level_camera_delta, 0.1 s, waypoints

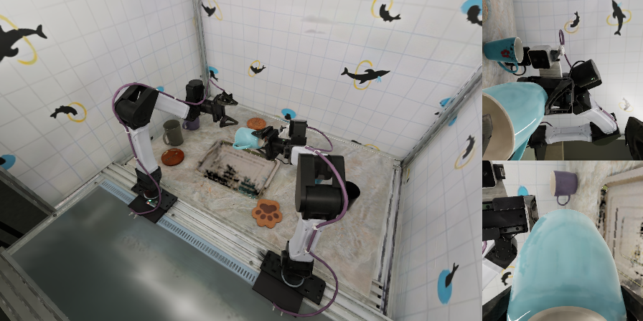R 61 590 638, -75 32 58, 27 95 -18, 73. L -25 530 739, 93 1 -37, -2 -100 -7, 96. Camera 783, 0 74 67, 100 0 0

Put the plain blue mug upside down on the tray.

R484491498500498476488 L465534533499474513500
